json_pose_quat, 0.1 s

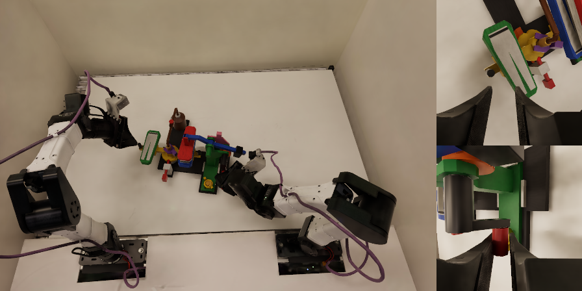R 220 -39 70, 78 37 -51, -13 -70 -70, 16. L 332 254 149, 40 -63 -66, -61 -72 32, 29. Camera -169 -24 945, 51 -1 -86, -4 -100 -1
{"right": {"position": [0.220, -0.039, 0.070], "rotation": [0.320, -0.840, 0.220, -0.380], "gripper": 0.016}, "left": {"position": [0.332, 0.254, 0.149], "rotation": [0.273, 0.876, -0.254, 0.308], "gripper": 0.029}}

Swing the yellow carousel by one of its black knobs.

{"right": {"gripper": 0.014}, "left": {"position": [0.334, 0.272, 0.141], "rotation": [0.210, 0.826, -0.404, 0.333], "gripper": 0.028}}
